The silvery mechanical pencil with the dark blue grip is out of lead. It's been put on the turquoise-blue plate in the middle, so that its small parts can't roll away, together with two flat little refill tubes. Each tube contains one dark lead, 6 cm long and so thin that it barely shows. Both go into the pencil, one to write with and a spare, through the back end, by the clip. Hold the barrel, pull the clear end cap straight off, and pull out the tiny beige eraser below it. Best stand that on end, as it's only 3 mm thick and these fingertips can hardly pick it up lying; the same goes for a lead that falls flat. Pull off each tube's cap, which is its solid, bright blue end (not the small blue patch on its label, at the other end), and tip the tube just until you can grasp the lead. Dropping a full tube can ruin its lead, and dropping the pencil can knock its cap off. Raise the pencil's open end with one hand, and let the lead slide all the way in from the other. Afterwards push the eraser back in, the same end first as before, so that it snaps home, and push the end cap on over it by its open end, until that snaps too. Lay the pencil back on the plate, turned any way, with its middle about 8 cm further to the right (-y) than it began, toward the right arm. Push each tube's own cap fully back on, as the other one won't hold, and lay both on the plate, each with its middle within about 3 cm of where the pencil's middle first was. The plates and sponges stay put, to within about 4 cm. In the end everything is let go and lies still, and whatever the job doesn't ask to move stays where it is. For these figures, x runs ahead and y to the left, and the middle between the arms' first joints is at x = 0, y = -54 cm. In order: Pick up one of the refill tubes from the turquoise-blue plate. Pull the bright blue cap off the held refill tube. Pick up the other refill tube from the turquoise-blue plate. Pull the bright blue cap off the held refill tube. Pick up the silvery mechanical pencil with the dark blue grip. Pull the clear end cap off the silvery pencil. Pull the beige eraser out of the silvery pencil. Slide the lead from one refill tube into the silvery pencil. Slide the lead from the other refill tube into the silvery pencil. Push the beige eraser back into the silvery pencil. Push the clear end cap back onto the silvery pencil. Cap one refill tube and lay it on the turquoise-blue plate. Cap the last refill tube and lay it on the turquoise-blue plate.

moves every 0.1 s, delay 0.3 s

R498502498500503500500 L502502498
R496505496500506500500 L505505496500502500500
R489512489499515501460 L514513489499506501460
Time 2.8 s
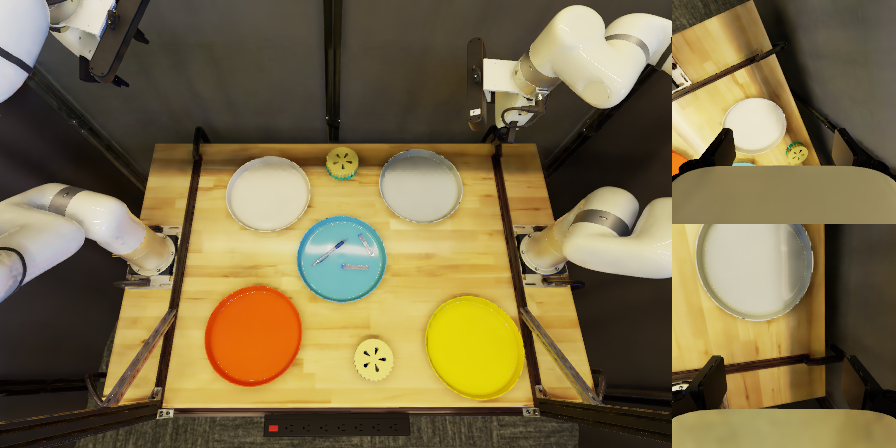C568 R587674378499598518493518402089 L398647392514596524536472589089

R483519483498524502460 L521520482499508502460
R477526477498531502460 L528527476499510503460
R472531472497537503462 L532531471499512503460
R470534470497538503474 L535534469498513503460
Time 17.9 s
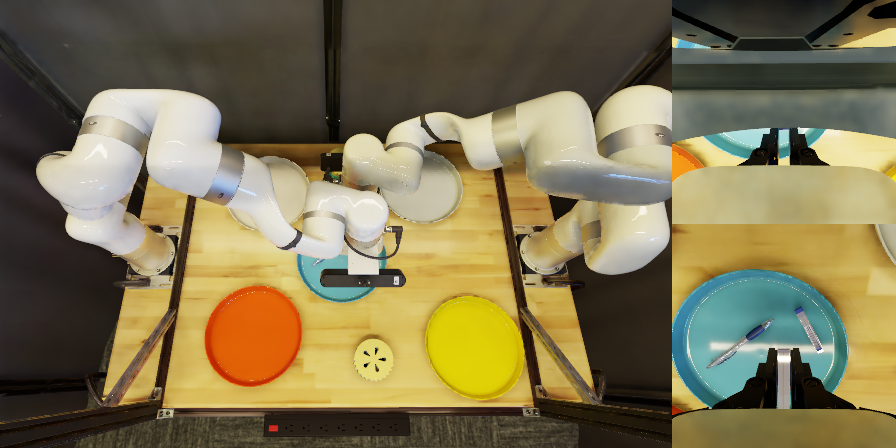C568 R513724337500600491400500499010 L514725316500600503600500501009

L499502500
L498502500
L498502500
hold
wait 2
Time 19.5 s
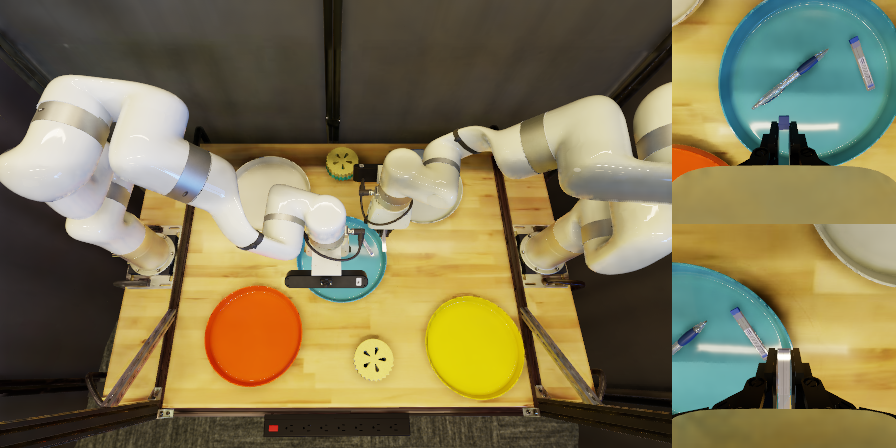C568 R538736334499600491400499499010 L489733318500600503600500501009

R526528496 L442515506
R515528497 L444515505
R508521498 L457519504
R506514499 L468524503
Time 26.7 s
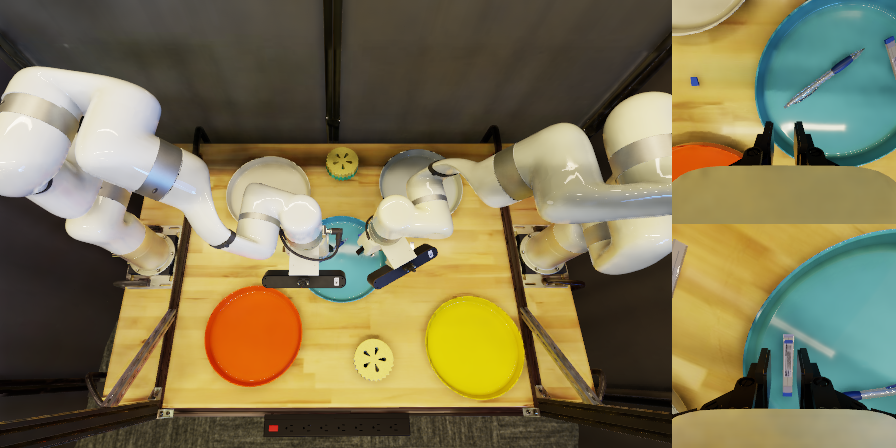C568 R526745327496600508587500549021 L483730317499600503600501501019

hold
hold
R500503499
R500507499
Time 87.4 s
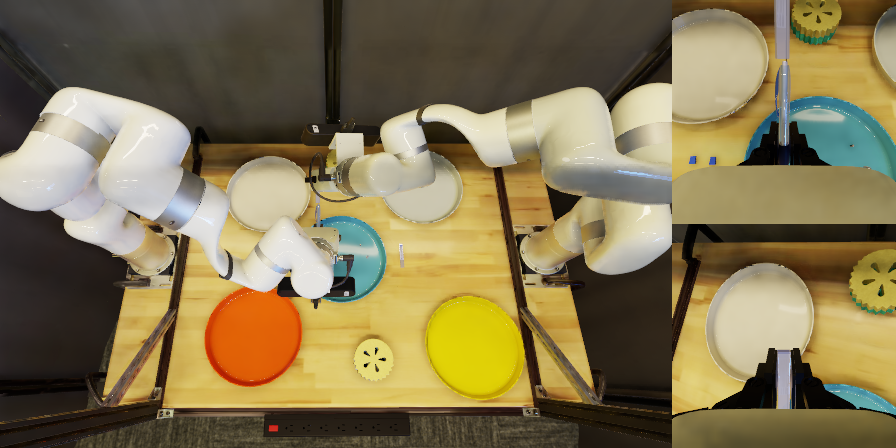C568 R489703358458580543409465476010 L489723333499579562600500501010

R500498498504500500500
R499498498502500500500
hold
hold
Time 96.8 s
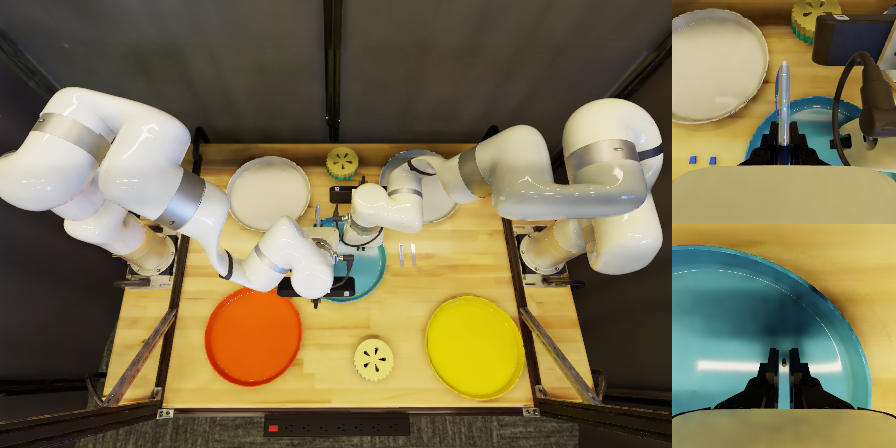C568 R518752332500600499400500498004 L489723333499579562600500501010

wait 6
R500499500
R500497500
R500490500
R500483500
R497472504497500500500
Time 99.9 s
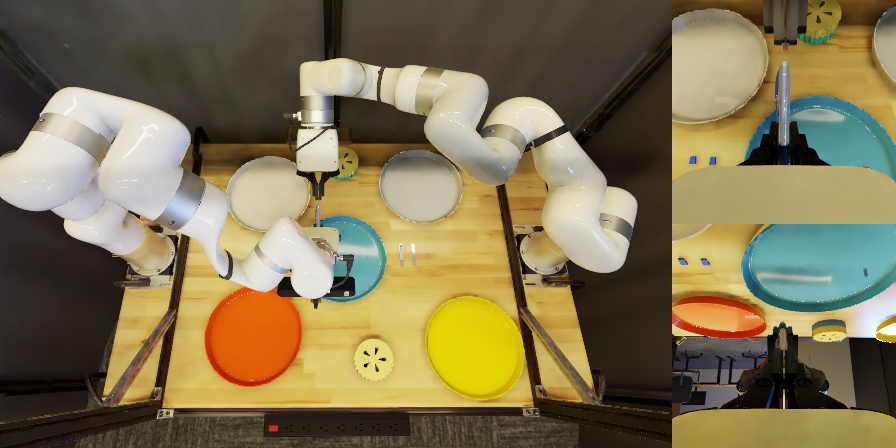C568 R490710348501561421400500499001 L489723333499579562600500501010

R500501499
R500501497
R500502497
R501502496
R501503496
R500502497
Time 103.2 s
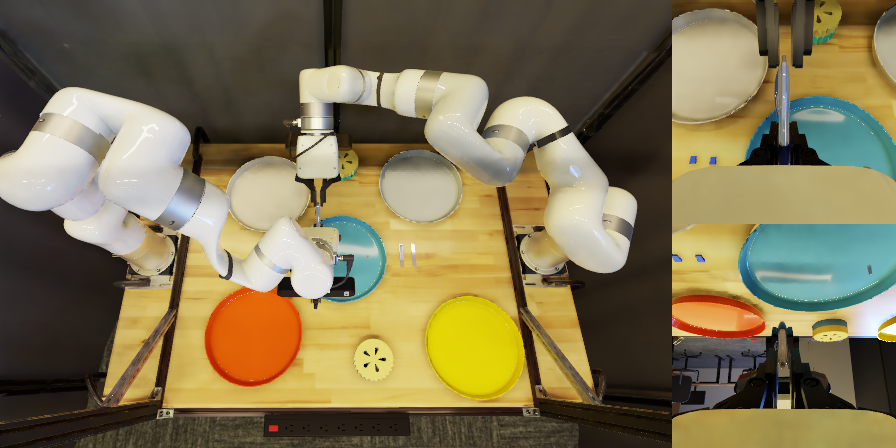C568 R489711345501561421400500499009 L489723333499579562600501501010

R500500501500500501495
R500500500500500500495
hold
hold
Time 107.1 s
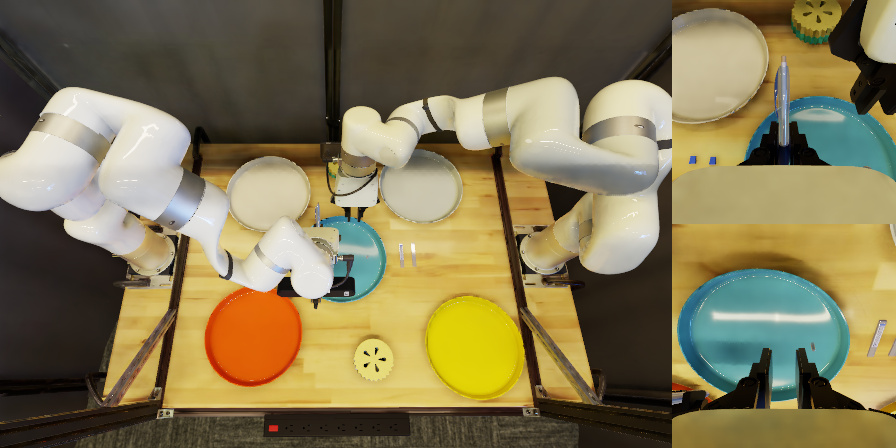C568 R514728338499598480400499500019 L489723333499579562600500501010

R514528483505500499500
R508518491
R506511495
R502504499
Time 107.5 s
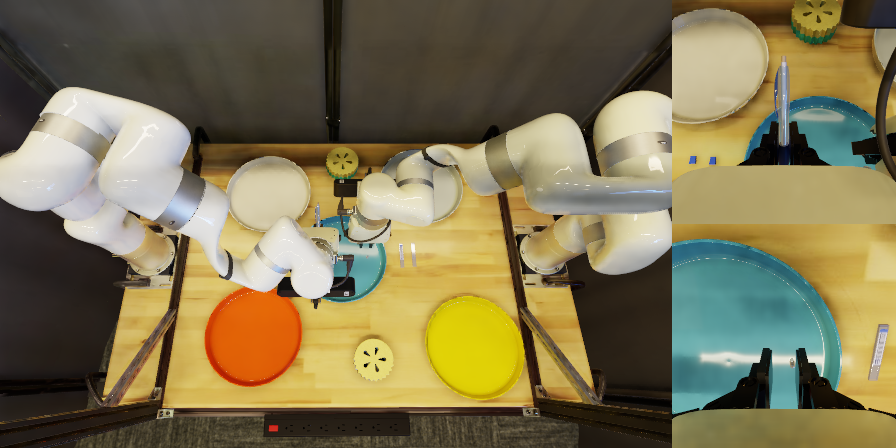C568 R521742328499600499400499499019 L489723333499579562600500501010

hold
hold
hold
R499502498
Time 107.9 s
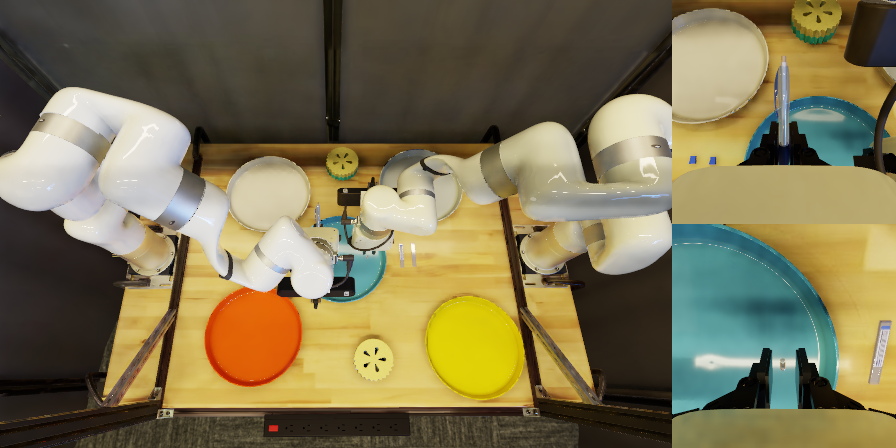C568 R523745327500600499400500499019 L489723333499579562600500501010

R499504495
R500509491
R500512489
R501512493
R501511498
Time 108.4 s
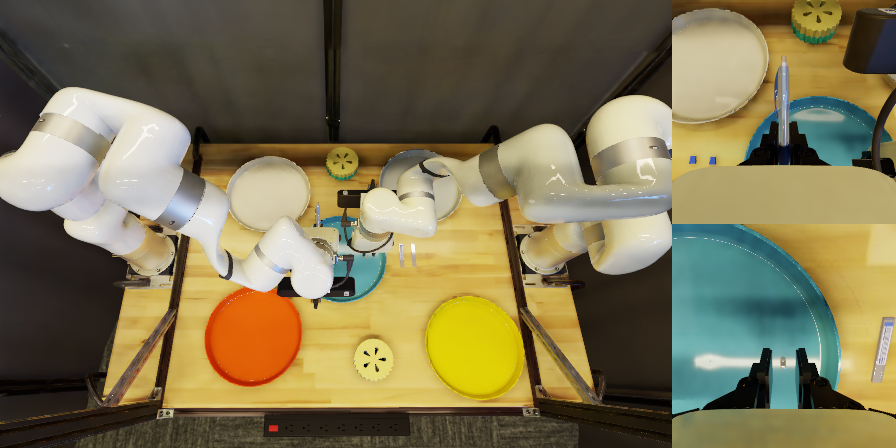C568 R523747325500600499400500499019 L489723333499579562600500501010

R501507500
R501504500
R500502500500500500495
R500501500500500500495
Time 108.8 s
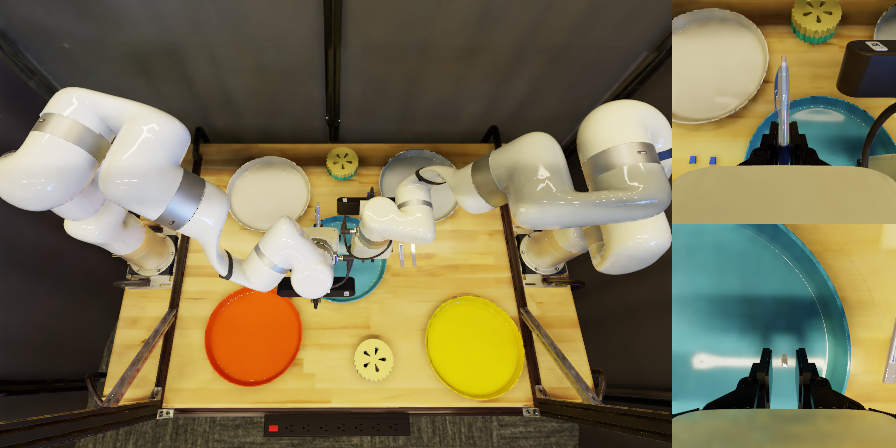C568 R523751323500600499400500499019 L489723333499579562600500501010

R500500500500500500491
R500500500500500500492
R500500500500500500493
R500500500500500500495
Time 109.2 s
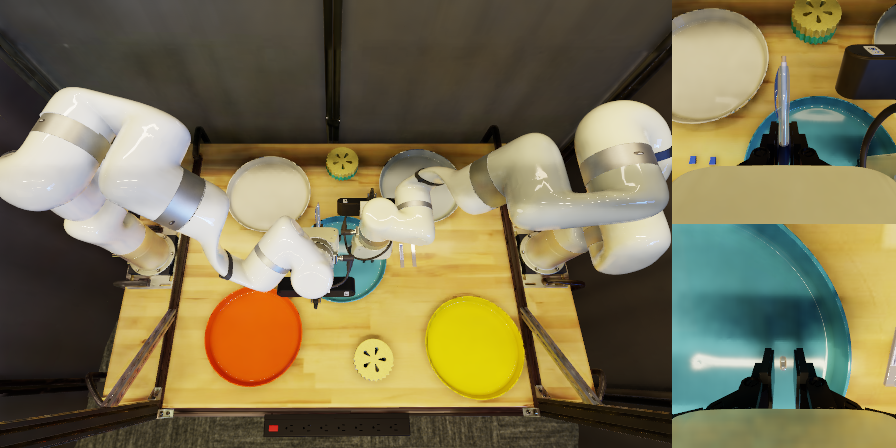C568 R523751323500600499400500499013 L489723333499579562600500501010

R500500500500500500495
hold
hold
hold
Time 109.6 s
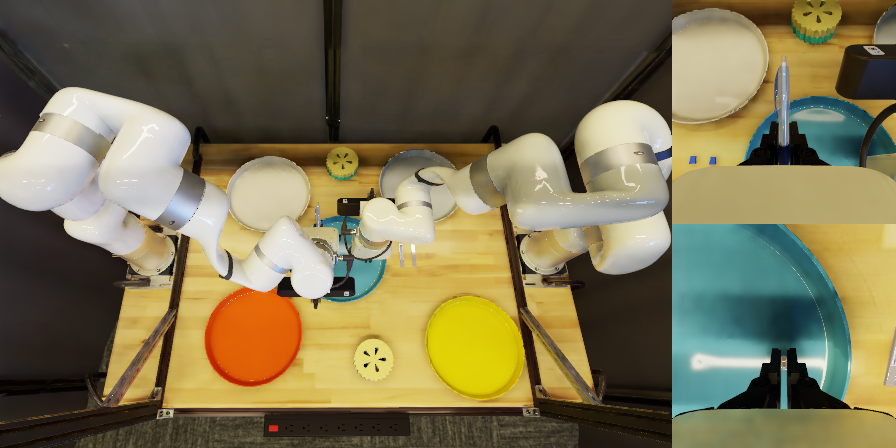C568 R523751323500600499400500499004 L489723333499579562600500501010

R500500500500500500505
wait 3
R500498500
R500496500
R500488500
R500481500
R495470506497500501500
R491463511493500501500
R483457523487501501500
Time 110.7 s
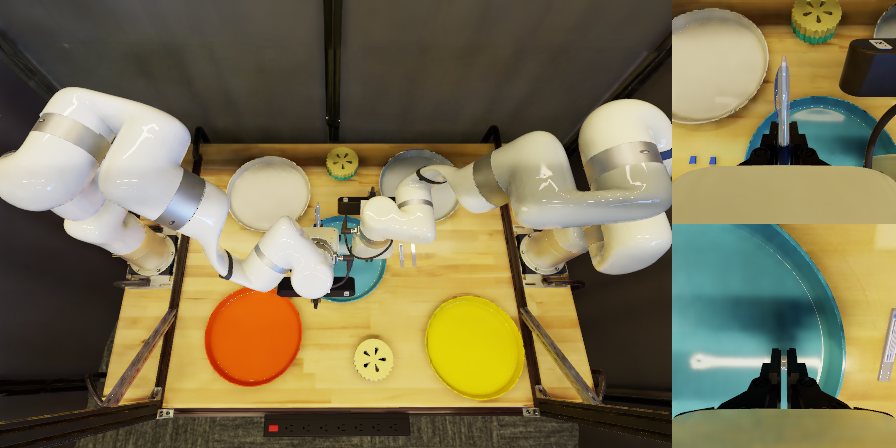C568 R523747323501600499400501499004 L489723333499579562600500501010

R478455532482500501500
R474455539480501502500
R472455540479502501500
R472457541479502501500
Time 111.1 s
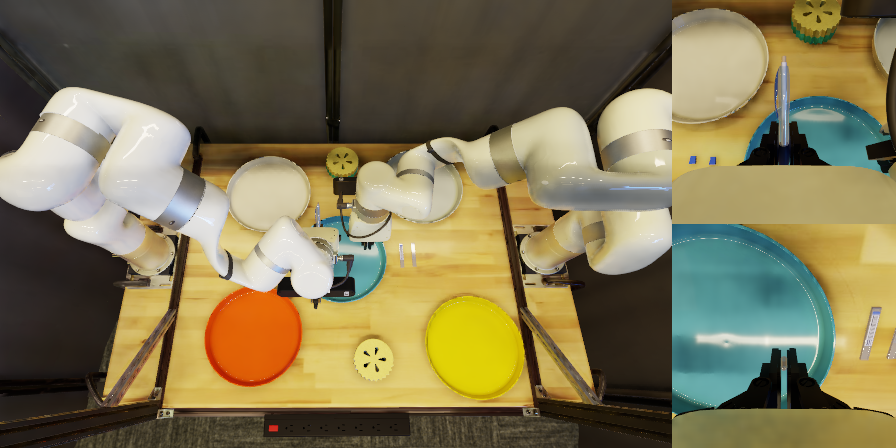C568 R519731331502598480400501498004 L489723333499579562600500501010

R471458541479501501500
R464468533477501501500
R456477525476501501500
R457493512479500500500
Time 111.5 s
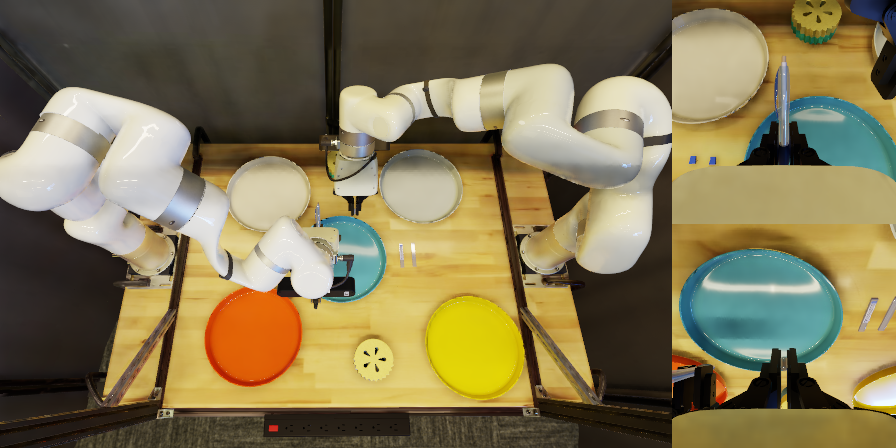C568 R510712346502585448400501498004 L489723333499579562600500501010

R458505504483500501500
R472510497490500501500
R485513497496500501500
R494505495
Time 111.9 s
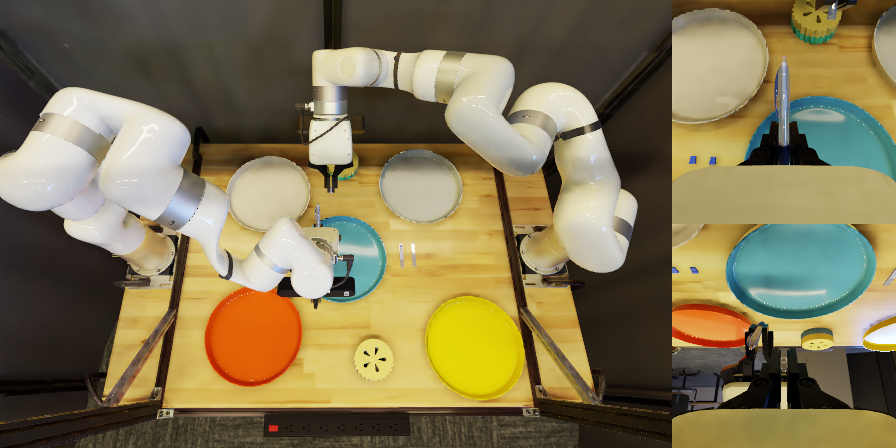C568 R493705350502563423400501498004 L489723333499579562600500501010

R498504496
hold
hold
hold
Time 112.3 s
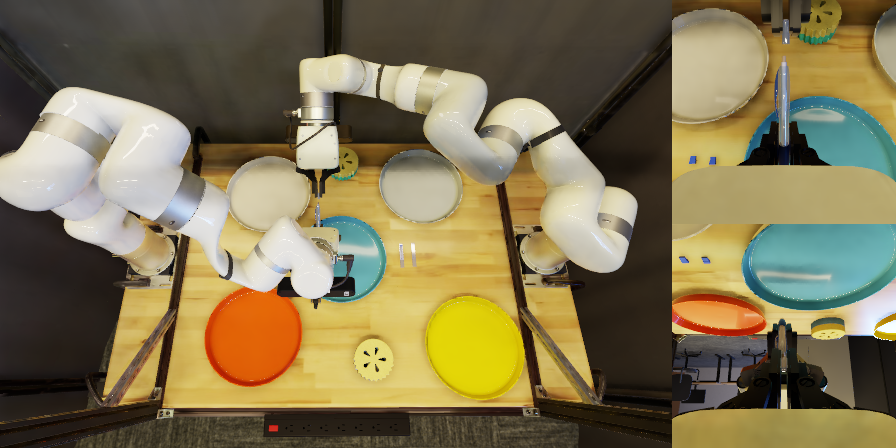C568 R490709349501561421400500499004 L489723333499579562600500501010

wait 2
R499499498
R499498496
R499500496
R500502497
R500502499
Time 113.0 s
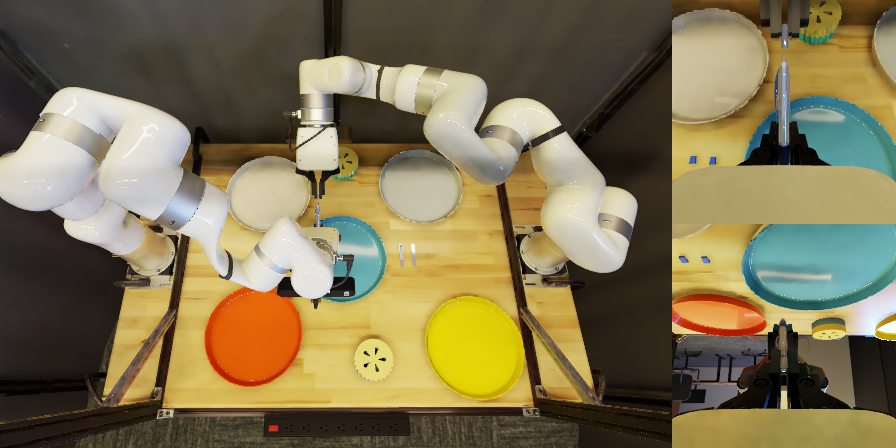C568 R489709348501561421400500498004 L489723333499579562600500501010

hold
hold
hold
hold
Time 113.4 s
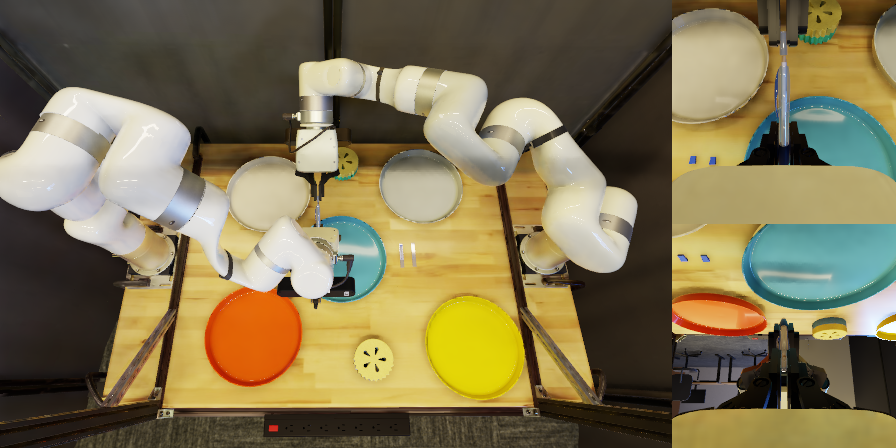C568 R489709348501561421400500498004 L489723333499579562600500501010

hold
R501500499
R501501499
hold
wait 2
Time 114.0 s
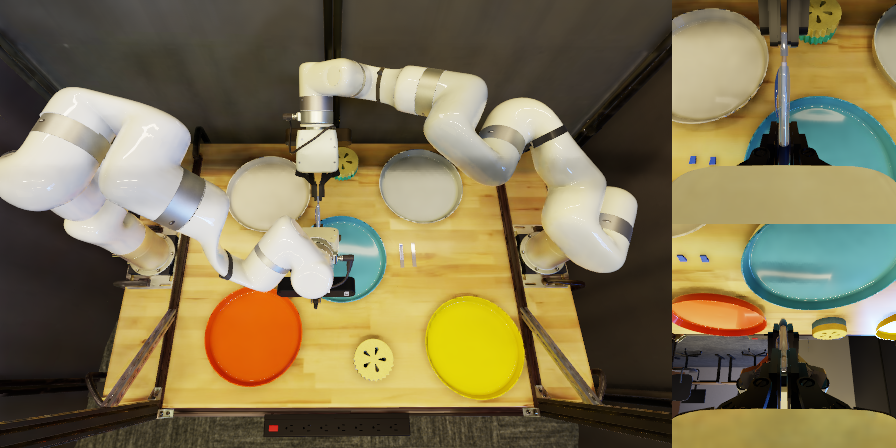C568 R489710347501561420400500499004 L489723333499579562600500501010

hold
R500500499
hold
hold
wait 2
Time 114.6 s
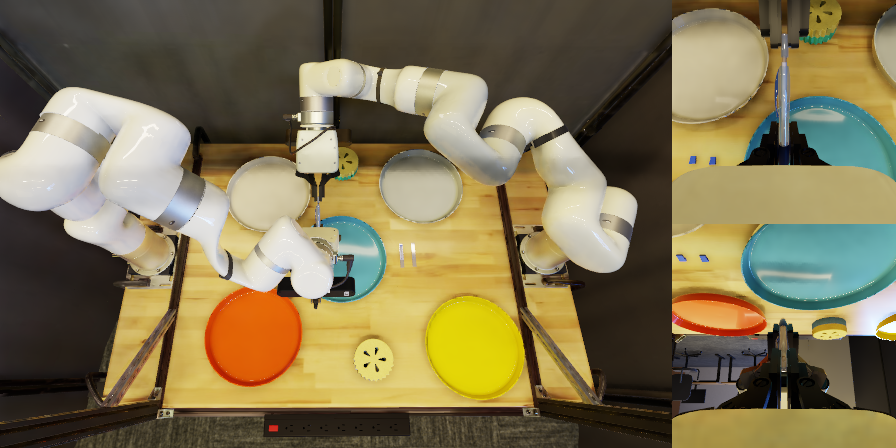C568 R489710347501561420400500499004 L489723333499579562600500501010

hold
R500500499
R500501499
hold
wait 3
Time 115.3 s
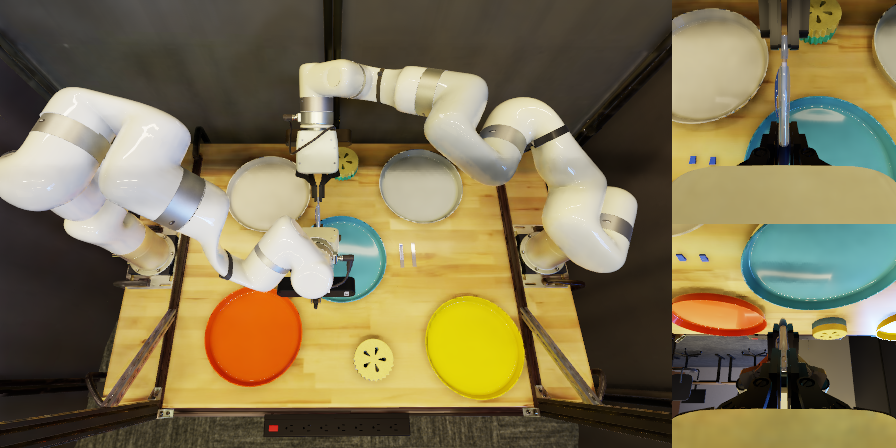C568 R489710347501561420400500498004 L489723333499579562600500501010

R500501499
R500501499
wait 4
R500501499
R500501498
R501502496
R501503495
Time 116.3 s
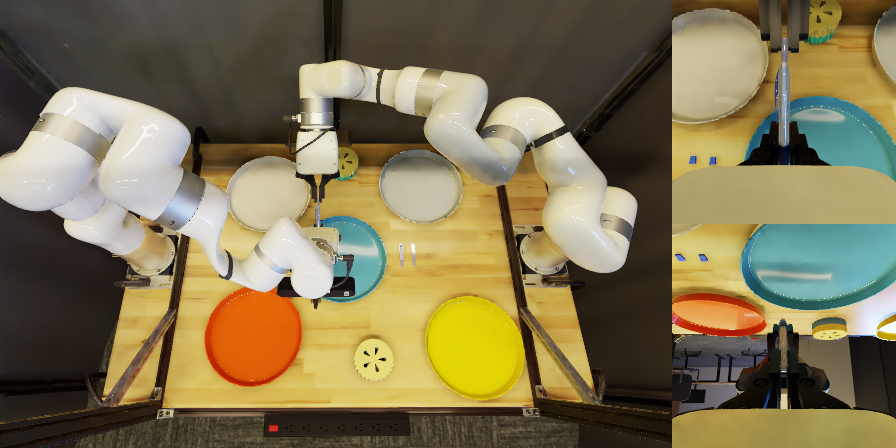C568 R489710347501561420400500499004 L489723333499579562600500501010

R501503496
R500502497
R500501498
hold
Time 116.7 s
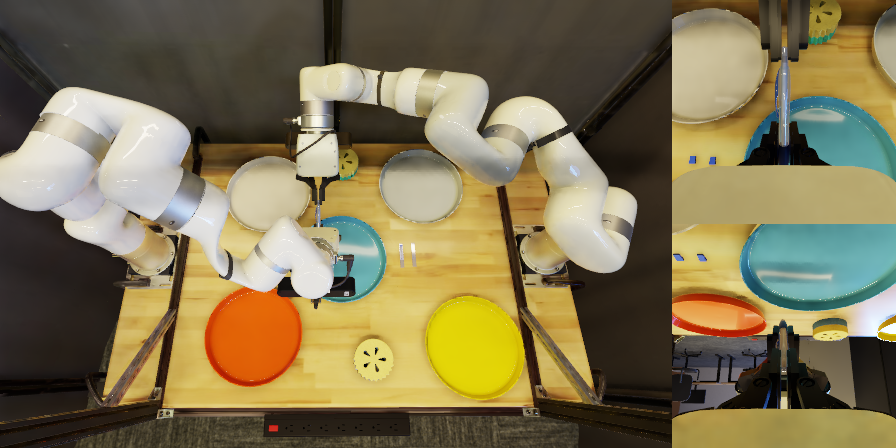C568 R490711345501561421400500499004 L489723333499579562600500501010

hold
hold
R500501499500500500516
R500501499500500500516
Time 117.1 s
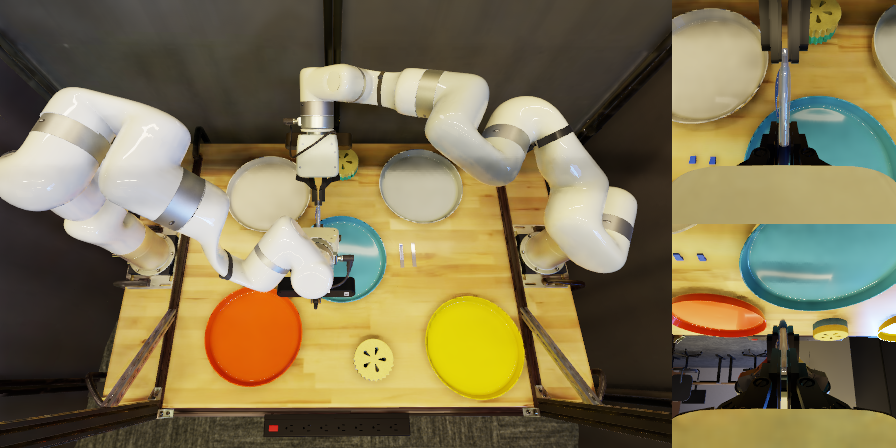C568 R490711345501561421400500499004 L489723333499579562600500501010

R500501499500500500512
hold
hold
hold
hold
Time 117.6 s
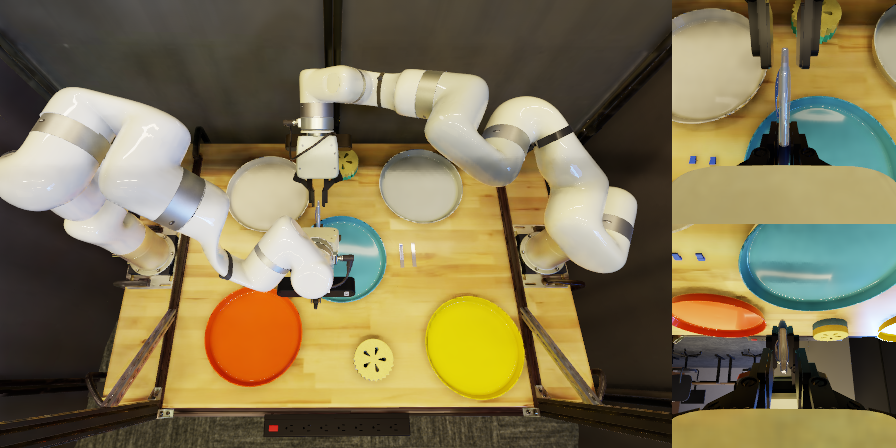C568 R490711344501561421400500498019 L489723333499579562600500501010

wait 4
R500499502
R500498503
R503494508
R506491512501500500500
R517490515508500500500
R528490513514500500500
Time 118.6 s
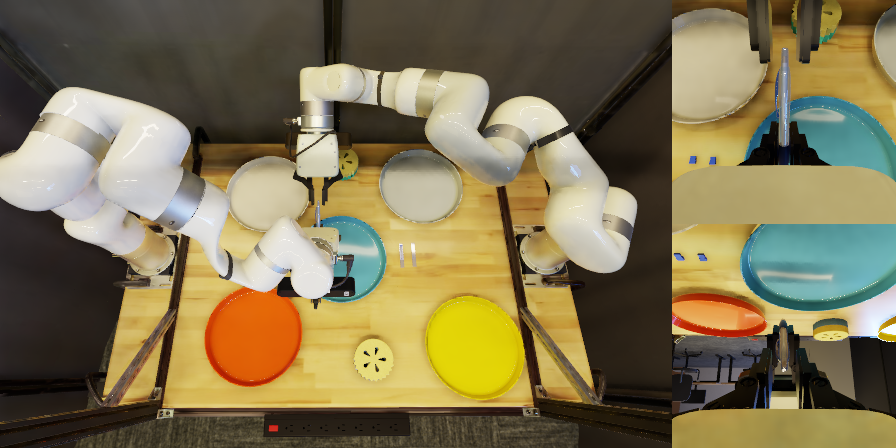C568 R490710346501561421400500498019 L489723333499579562600500501010

R542494504518500500500
R551502497521500500500
R556513488518500499500 L503502499498498499500
R555520485515500500500 L506504498496497499500
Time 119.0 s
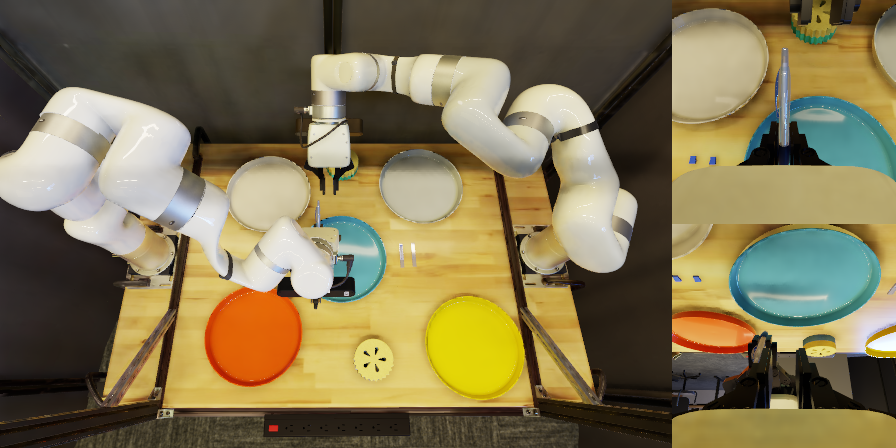C568 R500709353500576434400499499019 L489723333499579562600500501010

R556527484514500499500 L517511496488494498500
R557529483513499499500 L526517494481491496500
R554528484513499499500 L536521494475487495500
R554529484513500499500 L543526491470484494500
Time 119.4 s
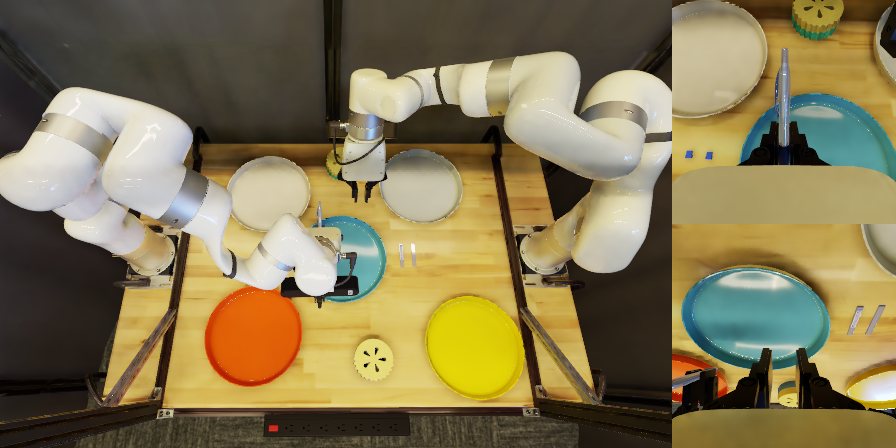C568 R522718349500590457400499500019 L492725332497585553600499506010

R553529484513500499500 L542528492472484494500
R553529485513499499500 L538529493475486495500
R545524488510499499500 L527531495483491497500
R538520489508500499500 L517532498491495498500
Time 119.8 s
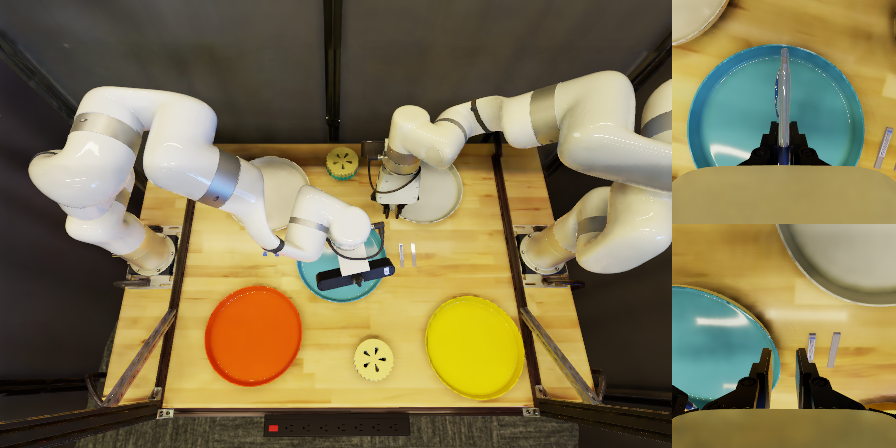C568 R543730344500597477400499500019 L509735328498599513596498528010

R523512493505500500500 L508528498496498500500
R514507495502499500500 L503524500
R505503499 L502515499
R502501499 L500510499
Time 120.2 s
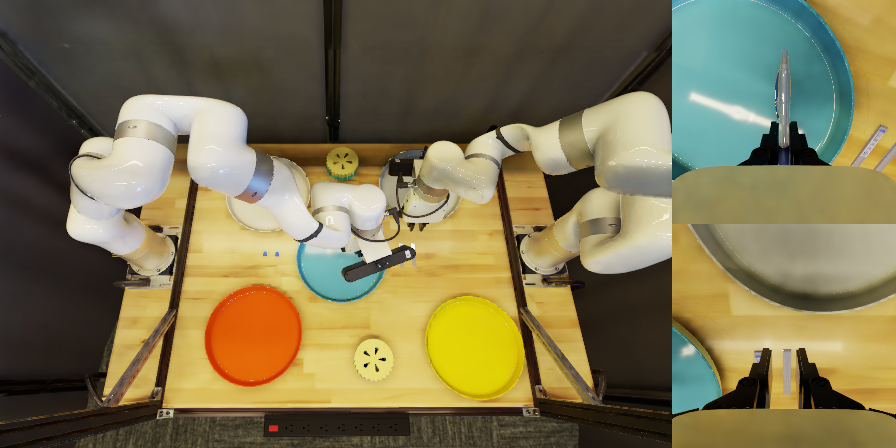C568 R557738340500599489400500499019 L518747326501600496593501537010

L501505500
L500503500
L500501500500500500514
L501500500500500500513
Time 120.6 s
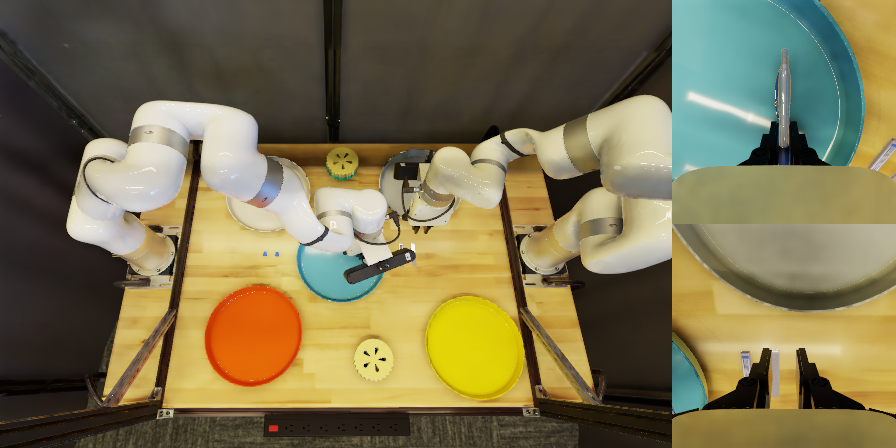C568 R559739340500599490400500499019 L518752326501600496593501537010

L500500500500500500510
hold
hold
hold
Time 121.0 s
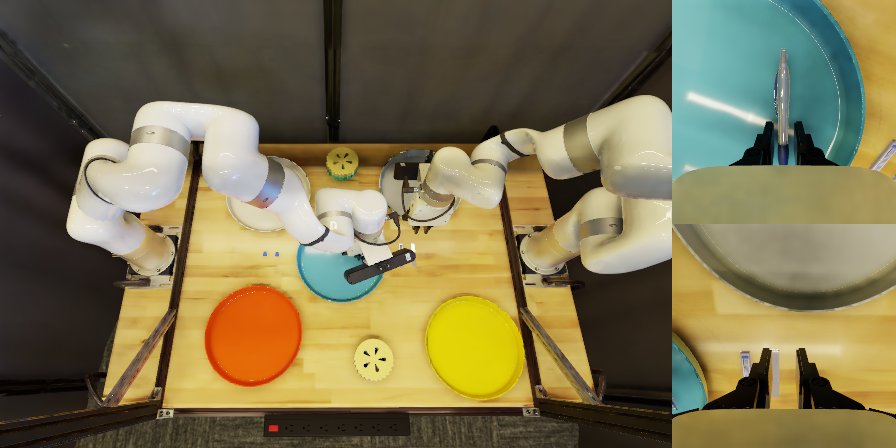C568 R559739340500599490400500499019 L519752326501600496593501537021

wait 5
R497502498 L501498500
R495504496 L501497500
R488509491 L500490500
R481513486 L499483500
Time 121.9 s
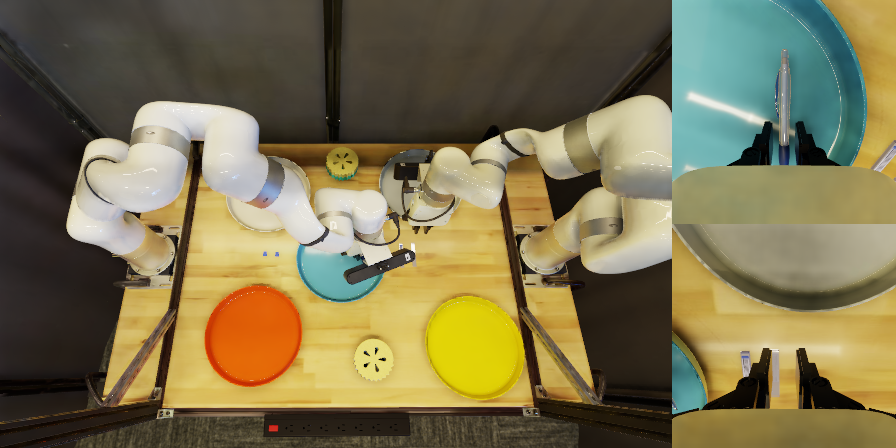C568 R558739339500600490400500499019 L518752326501600496593501537022

R479516484 L488479500501504499500
R481517485 L476479499502508500500
R487512490 L458485498502512501500
R493508494 L447491499503515501500
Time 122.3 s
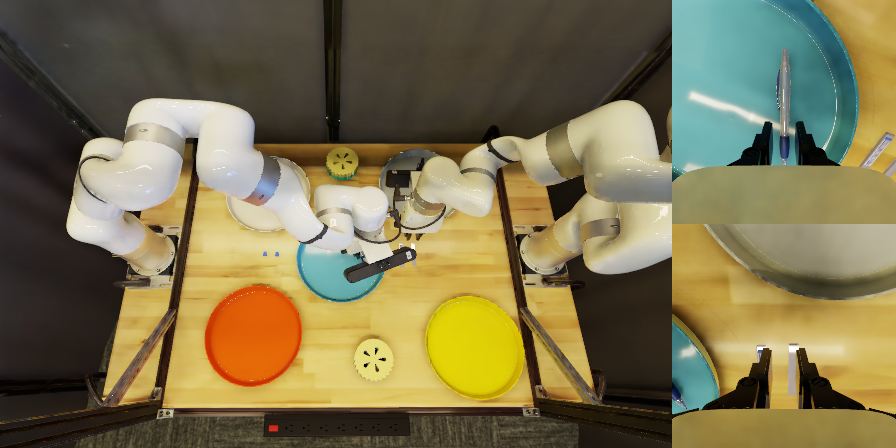C568 R551744334499600490400499499019 L517746326501600496594500535022

R497503498 L440495499503515501500
L441496498503516501500
L450501499502512501500
L461504498501507501500
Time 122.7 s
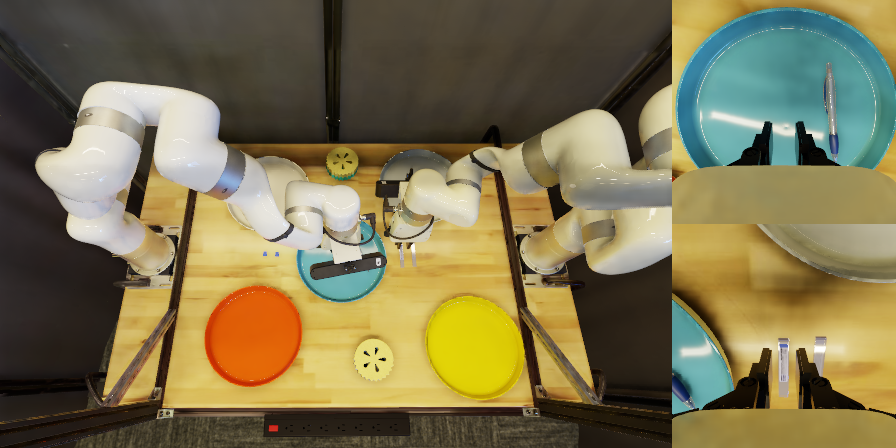C568 R547747331500600490400500498019 L497742326500600500599500514022

L475506499501503501500
L487505500
L494503500
L498501500
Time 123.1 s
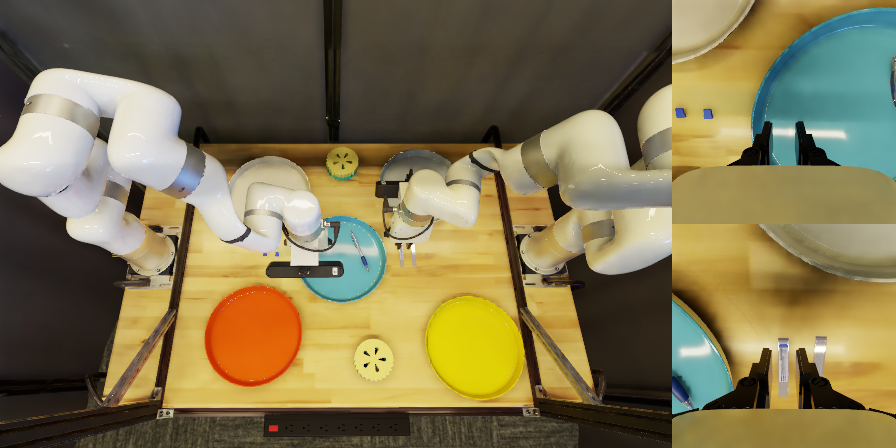C568 R547747331500600490400500499019 L481743325500600503600500501022

hold
hold
R500503500 L496500499
R500507500 L493501499
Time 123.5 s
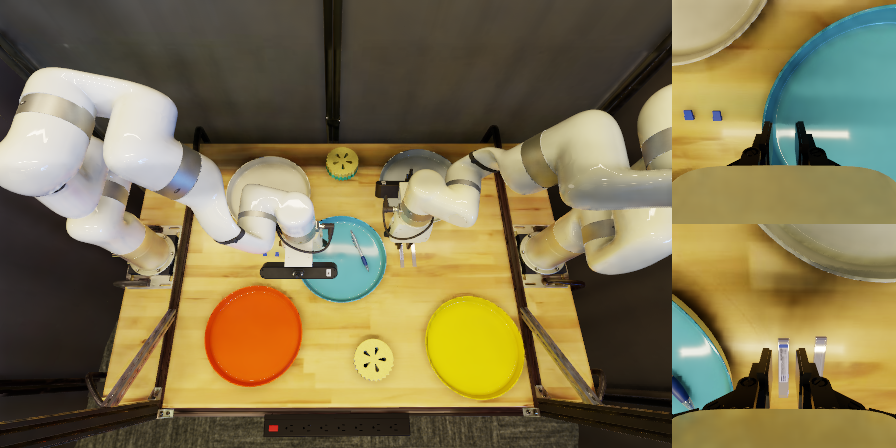C568 R547747331500600490400500499019 L479743325499600503600501501022

R500512500 L481501497
R501515499 L471501495
R501512499 L464502494
R501508499 L462504494
R500504499 L469509496
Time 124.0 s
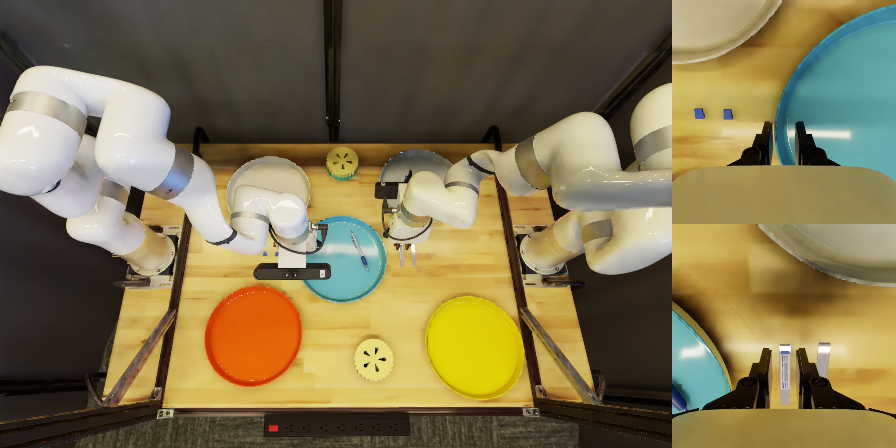C568 R547751331499600490400499499019 L472744324500600503600500501022

R500503499 L478514497
L488518498
L494520499
L496516500
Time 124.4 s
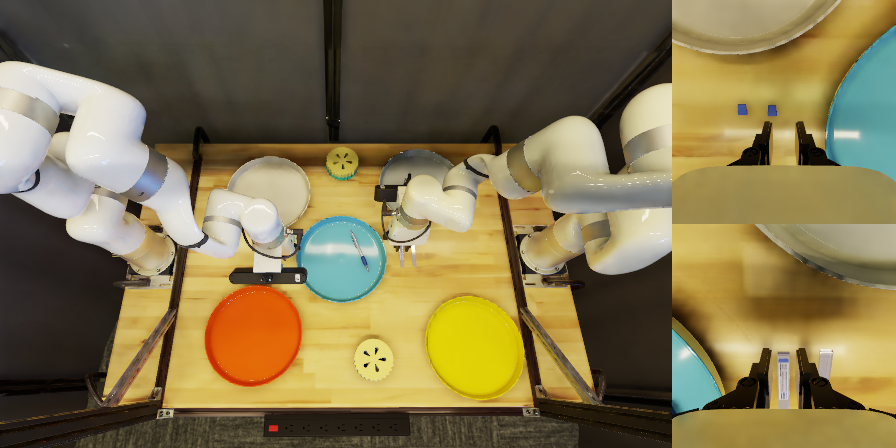C568 R547753331500600490400500499019 L460747322500600503600500501022

L497511500
L499506500
L499503500
R500500500500500500495 L500501500500500500495
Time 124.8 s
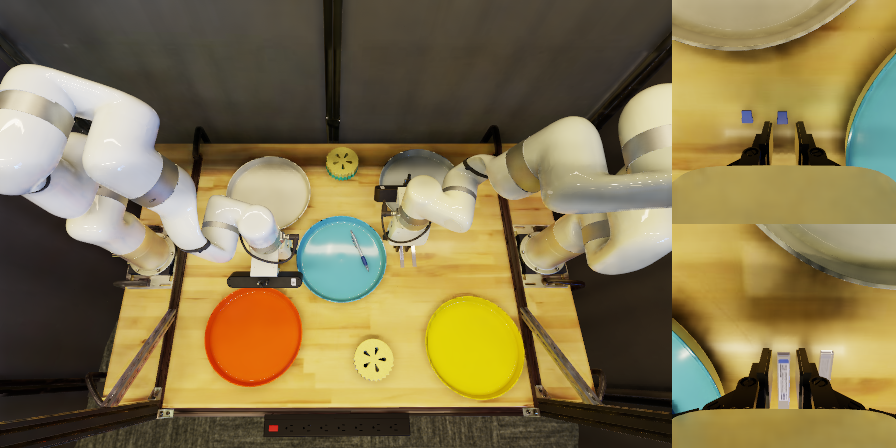C568 R547754331500600490400500499019 L459753322500600503600500501022

R500500500500500500495 L500501500500500500495
R500500500500500500490 L499501501500500500489
R500500500500500500492 L499500501500500500490
R500500500500500500493 L500500500500500500492
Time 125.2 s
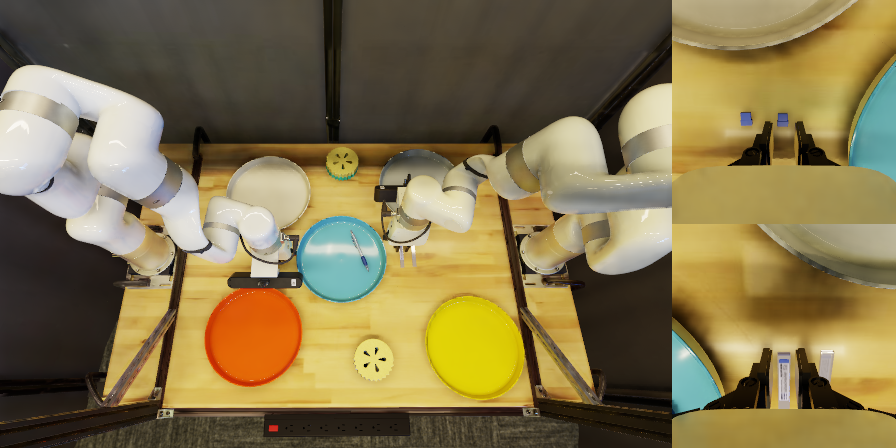C568 R547754331500600490400500499016 L459754322500600503600500501018

R500500500500500500495 L500500500500500500494
R500500500500500500495 L500500500500500500495
R500500500500500500495 L500500500500500500495
R500500500500500500505 L500500500500500500495
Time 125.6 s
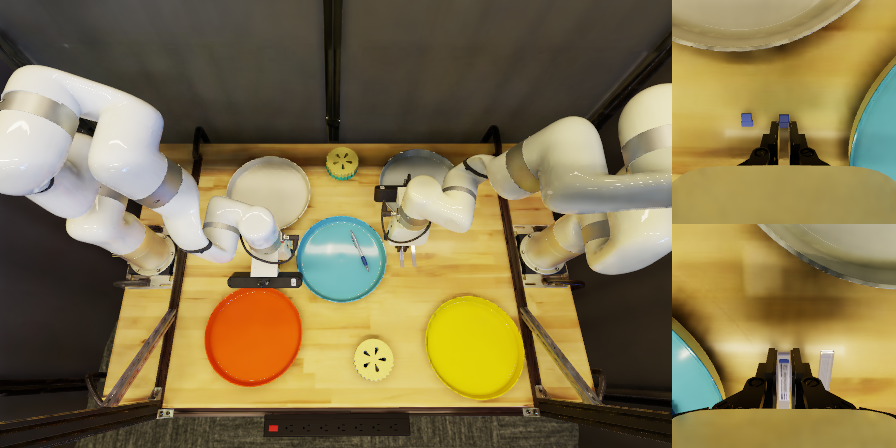C568 R547754331500600490400500499010 L459754322500600503600500501009

L500500500500500500505
hold
hold
hold
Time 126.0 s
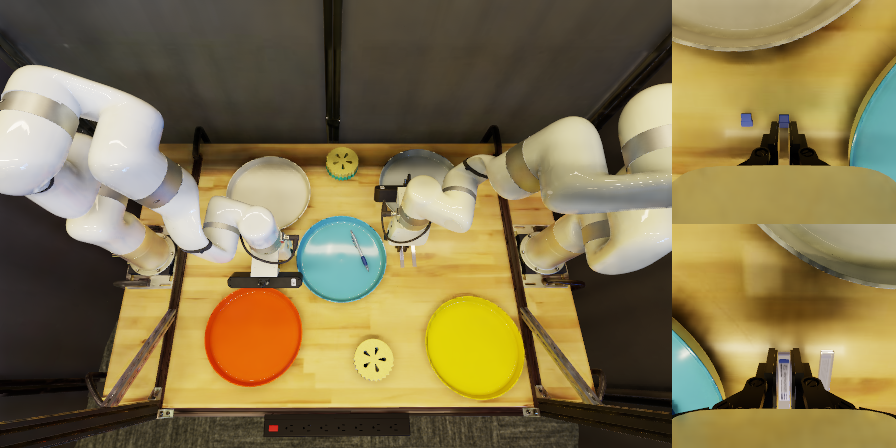C568 R547754331500600490400500499010 L459754322500600503600500501009

R500498500 L500498500
R500496500 L500497500
R500488500 L501488500
R500481501 L500481500
R492472505 L511472498
